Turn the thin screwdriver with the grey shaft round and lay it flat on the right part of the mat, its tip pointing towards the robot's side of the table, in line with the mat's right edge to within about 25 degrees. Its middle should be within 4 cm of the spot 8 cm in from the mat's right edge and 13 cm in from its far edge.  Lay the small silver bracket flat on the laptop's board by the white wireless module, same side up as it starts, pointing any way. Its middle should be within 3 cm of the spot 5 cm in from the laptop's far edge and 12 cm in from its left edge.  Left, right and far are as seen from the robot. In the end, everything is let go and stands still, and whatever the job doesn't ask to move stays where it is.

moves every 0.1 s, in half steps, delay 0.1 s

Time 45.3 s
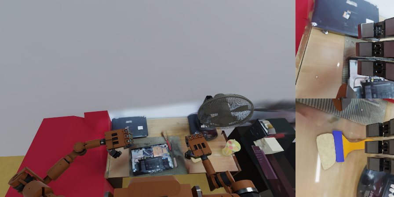C548 R575781365499598482435486425057e638758246 L448764363475597502543510590038e342728293

R485502511482490493500
R483498511482488495500
R477504511476484491500
R484502507482488493500e494504568
R481500509484484495493
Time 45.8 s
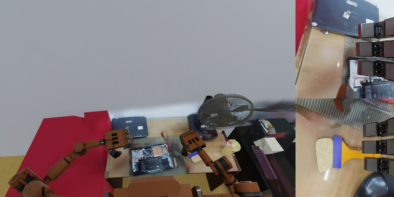C548 R570782368511593464443476421054e644759272 L448764363475597502543510590038e342728293

R474508507478478495493
R484500507488486497500
R488502497500482506500
R488508491505470510500
R487510487505466512500
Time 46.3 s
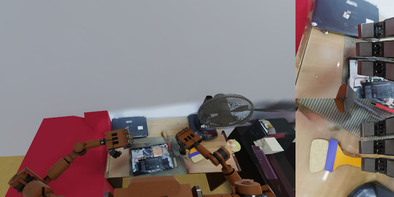C548 R565783368519589459459469414046e647755283 L448764363475597502543510590038e342728293

R487508487507466514500
R489506489509466515500
R485506485505466516500
R485510483503466516500
R487504489505468518500
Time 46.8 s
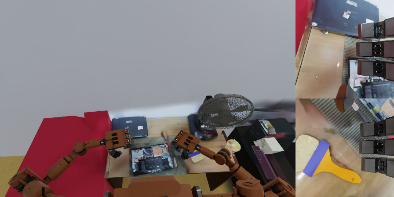C548 R562786365522594473493474404046e663743284 L448764363475597502543510590038e342728293

R487504489505466520500
R481508485505462522500e451554473
R479500485501474520500e465538484
R485498487501482514500
R490506491505478510500
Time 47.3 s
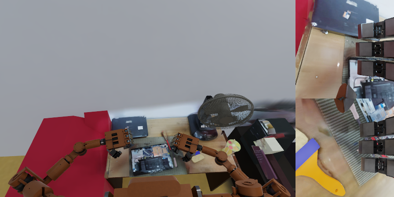C548 R560788363516597483520480404046e659748282 L448764363475597502543510590038e342728293

R491504489503478510500
R491502489504480508500
R490504493504482508500
R490504493504482508500
R492502494504484506500
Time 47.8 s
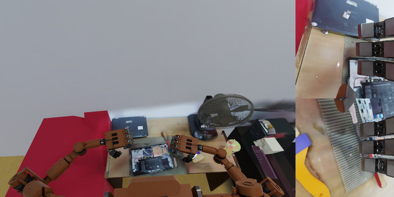C548 R558789361511599490539487409046e654751285 L448764363475597502543510590038e342728293

R494502494504486506500
R494502496504486506500e473516511
R494502496502488504500e473516511
R494504494502490504500
R496502496504490504500
